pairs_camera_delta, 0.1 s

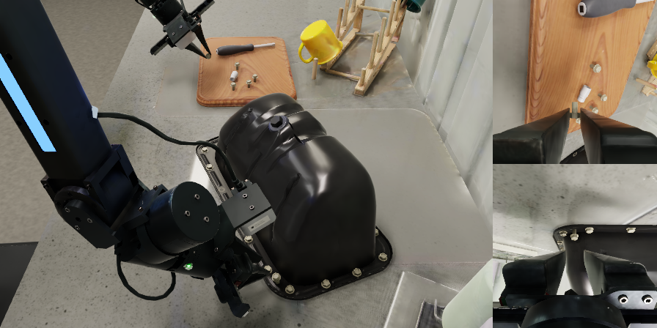R 14 134 608, 70 31 64, -39 -59 71, 23. L -90 -244 1015, 61 64 46, 78 -59 -22, 10. Camera 545, 0 -76 -64

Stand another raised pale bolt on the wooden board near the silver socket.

R: position x=+0 y=+0 z=+0 grip=+1 | L: position x=+8 y=-4 z=+0 rotation rx=-18.5 ry=-9.4 rz=-15.2 grip=-10
